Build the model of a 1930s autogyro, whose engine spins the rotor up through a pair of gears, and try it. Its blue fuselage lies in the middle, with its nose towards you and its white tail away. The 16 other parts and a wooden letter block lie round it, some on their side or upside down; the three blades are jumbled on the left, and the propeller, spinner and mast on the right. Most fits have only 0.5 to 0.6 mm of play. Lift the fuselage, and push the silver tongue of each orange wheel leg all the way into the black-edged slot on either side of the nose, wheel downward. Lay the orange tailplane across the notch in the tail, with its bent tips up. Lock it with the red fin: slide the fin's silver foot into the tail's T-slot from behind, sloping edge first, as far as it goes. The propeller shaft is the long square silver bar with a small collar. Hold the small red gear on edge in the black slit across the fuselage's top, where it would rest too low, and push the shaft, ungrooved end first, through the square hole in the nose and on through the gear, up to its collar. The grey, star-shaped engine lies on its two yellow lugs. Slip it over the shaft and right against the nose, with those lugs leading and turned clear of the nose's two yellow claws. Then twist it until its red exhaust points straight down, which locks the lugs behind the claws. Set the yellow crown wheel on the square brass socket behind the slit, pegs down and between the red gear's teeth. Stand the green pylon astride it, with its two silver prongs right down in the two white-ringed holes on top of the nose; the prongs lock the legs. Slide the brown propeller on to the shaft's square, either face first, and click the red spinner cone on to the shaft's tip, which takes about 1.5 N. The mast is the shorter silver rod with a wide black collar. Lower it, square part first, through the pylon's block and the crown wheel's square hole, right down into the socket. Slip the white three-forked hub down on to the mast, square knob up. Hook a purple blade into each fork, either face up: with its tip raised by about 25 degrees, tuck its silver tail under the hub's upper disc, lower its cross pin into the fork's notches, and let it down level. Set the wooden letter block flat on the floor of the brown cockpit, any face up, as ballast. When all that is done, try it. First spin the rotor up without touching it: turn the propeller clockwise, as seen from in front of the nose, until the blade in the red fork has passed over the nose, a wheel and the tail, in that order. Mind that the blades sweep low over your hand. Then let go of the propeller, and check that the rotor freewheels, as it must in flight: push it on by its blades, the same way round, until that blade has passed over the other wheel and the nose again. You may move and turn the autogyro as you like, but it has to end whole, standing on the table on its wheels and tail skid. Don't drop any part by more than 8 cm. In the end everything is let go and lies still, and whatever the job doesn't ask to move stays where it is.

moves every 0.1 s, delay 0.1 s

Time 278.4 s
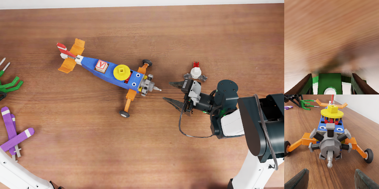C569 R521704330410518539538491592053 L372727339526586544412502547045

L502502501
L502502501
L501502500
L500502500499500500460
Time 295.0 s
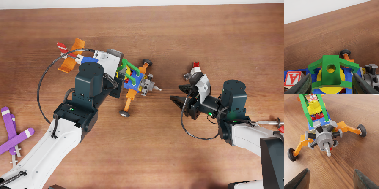C569 R528699328421536550560526576049 L482682343531551580594500465047

R528491499484522502500
R528492500484523501500
R528490501485523501500
R528487504486524501500
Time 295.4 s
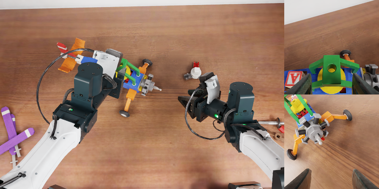C569 R534699325431548555573542555048 L482681342531551580594499465047

R529483507488524501500
R529483507489525500495
R529485506489525500495
R530486505489525500500
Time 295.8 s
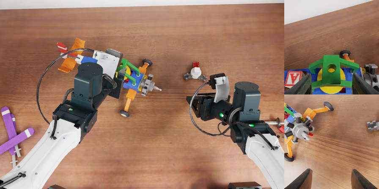C569 R541698323443559557582550529044 L482682342531551580594499465047

R531487505489526500500
R531487504490526499500
R531487504491526498500
R532487503491527498500
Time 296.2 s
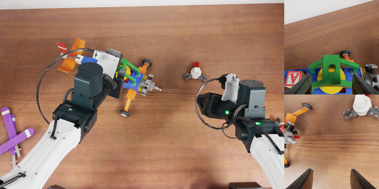C569 R549697322458572556585552498043 L482682342531551580594499465047

R533488503491527498500
R533489503492528497495
R533490502492528497495
R534492501492528496500
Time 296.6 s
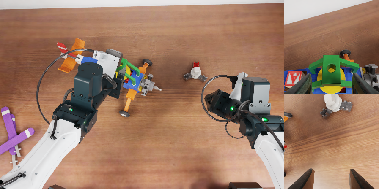C569 R556696320472580552583548471039 L482682342531551580594499465047

R534493501492528496500
R535496501492529495500
R535498500491529494500
R536499498492529493495
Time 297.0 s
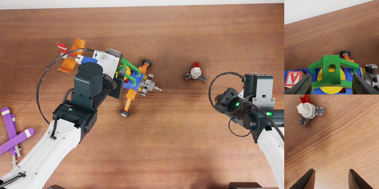C569 R564696319487588546574539446039 L482682342531551580594499465047

R536498498492529492495
R537499498493529492500
R537500498494529491500
R537501496494530490500
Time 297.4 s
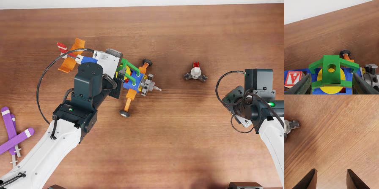C569 R572698317503593536560528425035 L482682342531551580594499465047

R537501495494530489500
R538501496495529488500
R539501495496529487500
R539502494496529485500
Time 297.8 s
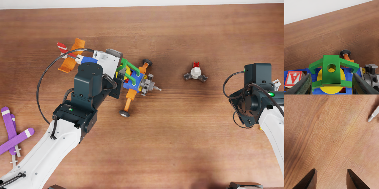C569 R579700315516595525543516411035 L482682342531551580594499465047

R539503493496529484500
R540503493497528483500
R541504493497528482500
R541505492498527481500
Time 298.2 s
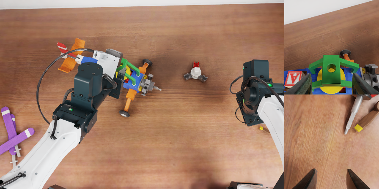C569 R588704313532594511520505402035 L482682342531551580594499465047

R538505493499524481500
R532502493500519484500
R527501495501514487500
R524502497501509489500
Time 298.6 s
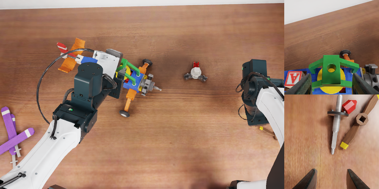C569 R595708310544590499500498400035 L482682342531551580594499465047

R521503499501506491500
R518504497501505492500
R516504495500504493500
R515506493499504493500
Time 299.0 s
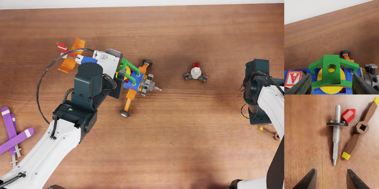C569 R600709312548588498495501400035 L482682342531551580594499465047

R514507492498504494500
R514507491498503494500
R513505492499503494500
R511503492498502494500
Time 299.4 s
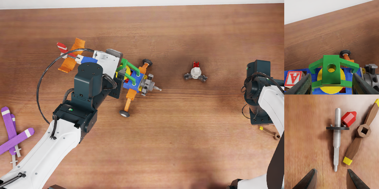C569 R601711312549587497493501400035 L482682342531551580594499465047

R509501492498502495500
R509500493498502495500
R508500493499501495500
R508500493499501495500
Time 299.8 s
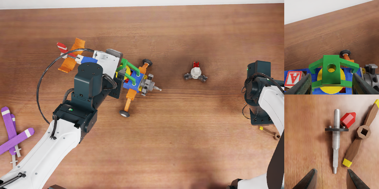C569 R602712311549587496492500400035 L482682342531551580594499465047

R507499494499501496500
R505498497500501497500
R503498499
hold
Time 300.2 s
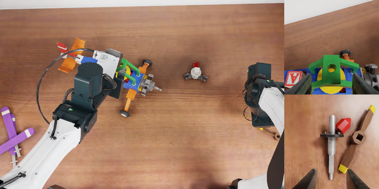C569 R604712310552585495491499400035 L482682342531551580594499465047

hold
hold
hold
hold
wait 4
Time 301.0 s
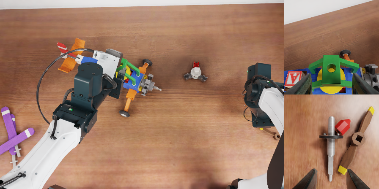C569 R604712309553585495491499400035 L482682342531551580594499465047

hold
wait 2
R496490501500500502500
R492480501500500504500
R495484504501500504500
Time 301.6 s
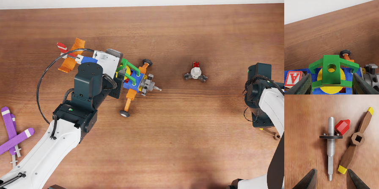C569 R603711307552585493491497400035 L482682342531551580594499465047

R499491510504500502500
R501501507502500502500
R502505505
R503507504
